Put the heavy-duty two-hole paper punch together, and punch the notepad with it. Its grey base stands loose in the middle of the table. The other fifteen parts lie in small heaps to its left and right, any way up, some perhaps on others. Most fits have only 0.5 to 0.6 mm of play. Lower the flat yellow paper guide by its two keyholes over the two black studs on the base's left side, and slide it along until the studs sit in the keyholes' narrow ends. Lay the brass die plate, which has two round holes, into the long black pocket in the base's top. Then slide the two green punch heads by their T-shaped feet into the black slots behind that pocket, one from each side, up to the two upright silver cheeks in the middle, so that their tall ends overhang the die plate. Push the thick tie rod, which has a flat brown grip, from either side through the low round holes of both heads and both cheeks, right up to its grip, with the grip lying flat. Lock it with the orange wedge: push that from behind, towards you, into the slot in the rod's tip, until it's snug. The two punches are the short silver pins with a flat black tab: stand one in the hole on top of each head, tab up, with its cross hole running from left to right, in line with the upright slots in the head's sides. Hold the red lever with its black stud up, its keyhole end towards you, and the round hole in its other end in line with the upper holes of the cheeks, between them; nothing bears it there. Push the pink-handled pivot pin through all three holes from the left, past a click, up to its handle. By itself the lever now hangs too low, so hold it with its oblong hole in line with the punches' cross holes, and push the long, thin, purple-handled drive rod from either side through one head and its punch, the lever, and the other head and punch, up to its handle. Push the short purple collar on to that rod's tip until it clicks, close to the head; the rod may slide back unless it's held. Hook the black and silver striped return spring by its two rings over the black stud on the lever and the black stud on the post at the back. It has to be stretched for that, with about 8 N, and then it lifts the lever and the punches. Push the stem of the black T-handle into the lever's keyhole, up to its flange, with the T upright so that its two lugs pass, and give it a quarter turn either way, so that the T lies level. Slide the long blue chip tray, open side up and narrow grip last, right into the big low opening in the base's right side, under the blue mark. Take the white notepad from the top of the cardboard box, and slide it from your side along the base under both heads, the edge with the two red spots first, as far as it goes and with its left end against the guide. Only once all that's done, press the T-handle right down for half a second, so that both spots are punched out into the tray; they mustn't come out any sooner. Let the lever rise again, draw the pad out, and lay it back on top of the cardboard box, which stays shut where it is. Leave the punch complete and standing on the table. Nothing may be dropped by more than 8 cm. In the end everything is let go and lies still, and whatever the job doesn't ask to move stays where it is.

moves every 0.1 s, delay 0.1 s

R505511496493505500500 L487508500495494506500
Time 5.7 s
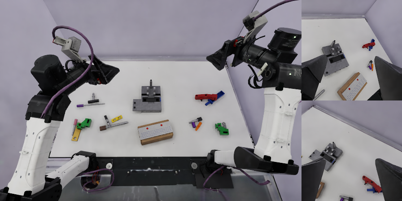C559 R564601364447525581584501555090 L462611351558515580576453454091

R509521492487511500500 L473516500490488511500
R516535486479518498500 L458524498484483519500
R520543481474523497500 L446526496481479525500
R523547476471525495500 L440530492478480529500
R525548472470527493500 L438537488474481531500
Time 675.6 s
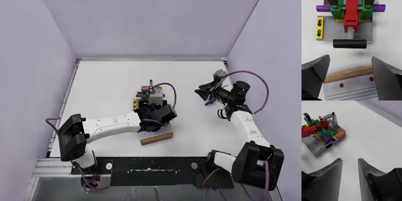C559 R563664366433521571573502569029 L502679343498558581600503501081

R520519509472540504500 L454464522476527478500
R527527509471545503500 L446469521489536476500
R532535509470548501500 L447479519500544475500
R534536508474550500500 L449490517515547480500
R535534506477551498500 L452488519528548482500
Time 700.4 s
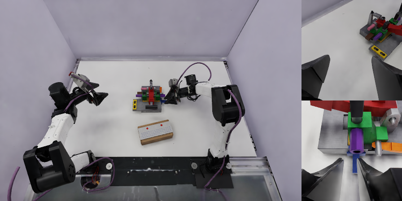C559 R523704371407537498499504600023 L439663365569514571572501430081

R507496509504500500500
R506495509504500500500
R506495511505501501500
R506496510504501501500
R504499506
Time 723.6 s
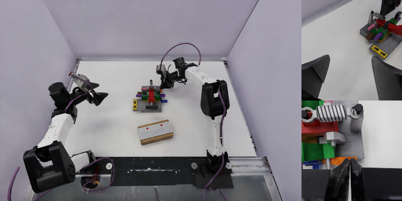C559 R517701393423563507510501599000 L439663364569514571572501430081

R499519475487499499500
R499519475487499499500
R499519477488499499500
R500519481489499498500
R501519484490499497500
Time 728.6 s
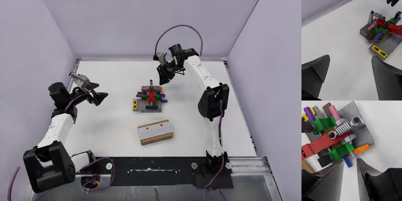C559 R517680389442580515552522583022 L439663364569514571572501430081

R507525504485550479500
R505524507489551480500
R505522510496552484500
R504518514502553488500
R504524514506551490500
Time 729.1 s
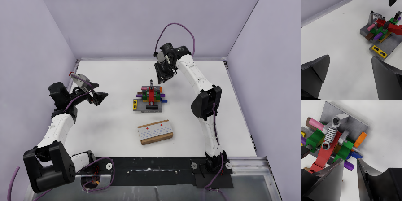C559 R517681389471592527589516542022 L439663364569514571572501430081

R503523515509549492500
R499515517512540495500
R496509519514531497500
R504516521511521497500
R514525521506514495500
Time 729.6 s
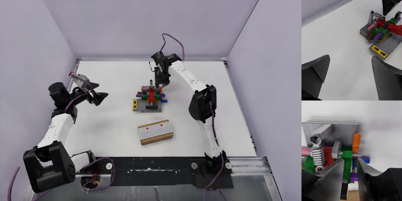C559 R516691389495593536600505501022 L439663364569514571572501430081

R514520519504509495500
R510514516504506496500
R509514514503505496500
R506514512503505497500
R506514511503504497500
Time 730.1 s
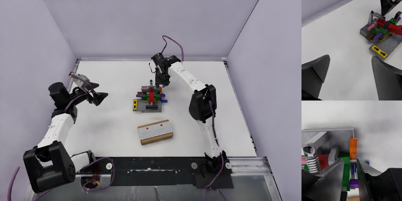C559 R517693391498592539600504495022 L439663364569514571572501430081

R506514511502504497500
R506514509501504497500
R505513506500503497500
R503512503
R500507501
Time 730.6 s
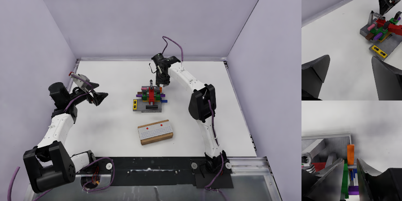C559 R519695393502591541600501492022 L439663364569514571572501430081

hold
R499498499
R499499498
R499499498
R499499498
R499499498
R499499498
R499499499
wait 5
R499502501
R499506503
R499509505501499501500
R498512506
R498512505
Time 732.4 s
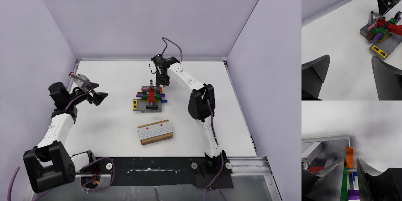C559 R519697394503591541600501491022 L439663364569514571572501430081

R498510506
R498511507
R499512507
R499515507
R499516507500498500500
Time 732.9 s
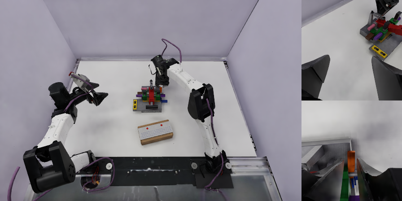C559 R518699395502591542600501491022 L439663364569514571572501430081

R500514508
R500510507
R501509505
R501509503
R501509502
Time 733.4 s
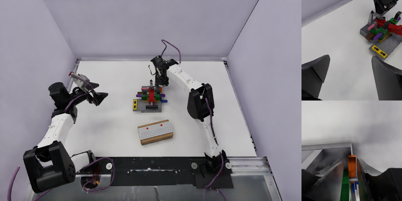C559 R518700397502590543600502492022 L439663364569514571572501430081

R501509501
R501509501
R501509501
R501507501
R500503500
hold
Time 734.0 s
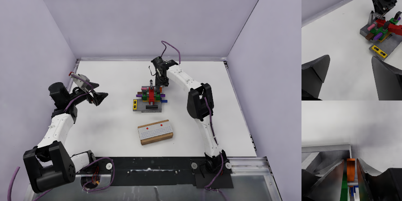C559 R518703397502591542600501493022 L439663364569514571572501430081

R499498500
R499498500
R499498500
R499498500
R499498500
R500498500
R500498500
R499498500
R499498500
R500498500
R500498500
R500498500
hold
R500498500
R500498500
R500498500500500500478
R500498500500500500478
R499498500500500500486
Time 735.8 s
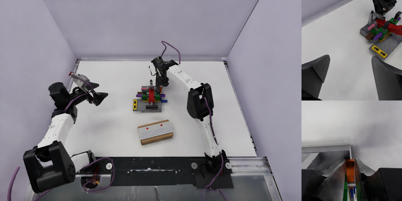C559 R518703397502591542600502493014 L439663364569514571572501430081

R500498500500500500487
R500498500500500500487
R500498500500500500487
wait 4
R501501497499500500490
R501502493497499499490
R501504490496499499490
R502505487494499499490
R503507485493499498490
R503508482492499498490
R503509479491498498490
R504511476489498498490
R505513474488498497490
R506514471487498496490
R506515467485498496490
R507517464484497496490
R507517465484497496490
R507518462483497496490
R507519459481497495490
R507520458481497495490
R508521456480497495490
R508522453479496495490
R508523452478496495490
R508523452478496495490
R508523452478496495490
R508522452478496495490
R508523452478496495490
R508523452478496495490
R508523452478496495490
R508523452478496495490
R508523452478496495490
R508523452478496495490
R508522452478496495490
R508495484493500500514
R509467515508503505507
R508468514508503505506
R503468518510503506500
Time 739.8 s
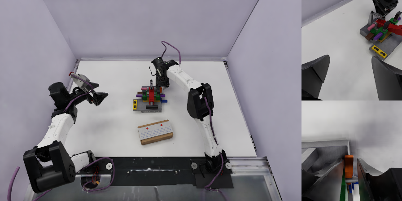C559 R519703395502592539600501493022 L439663364569514571572501430081

R496467504507501504500
R491467490504500503500
R492466483502499501500
R496465480500500501500
R497472479499499499500
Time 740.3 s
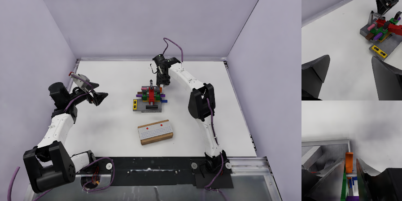C559 R519698395500591540600503493021 L439663364569514571572501430081

R499479479497499498500
R501485484
R500487489
R500488494
R499489497
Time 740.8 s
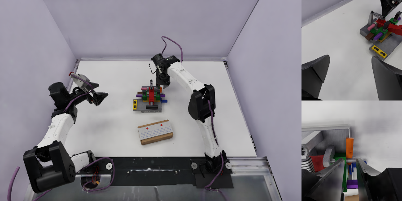C559 R519694390502593536600500495021 L439663364569514571572501430081

R498489498503501501500
R498489498503501502500
R498489499503501502500
R499491499503501501500
R500497500
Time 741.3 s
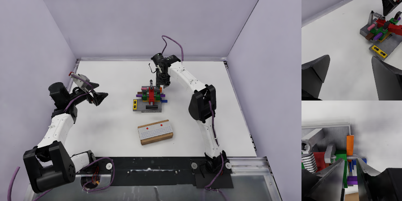C559 R518691389501593537600501495021 L439663364569514571572501430081

R500504500
R501508501
R501507502
R501505503
R501504502
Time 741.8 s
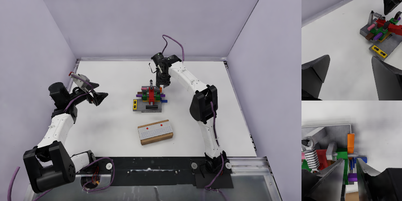C559 R518690388501592539600502494021 L439663364569514571572501430081

R501504501
R501504500
R501504500
R501504500
R500504500
R500504500
R501504500
R501504500
R500504500
R500503500
R500503500
R500502500
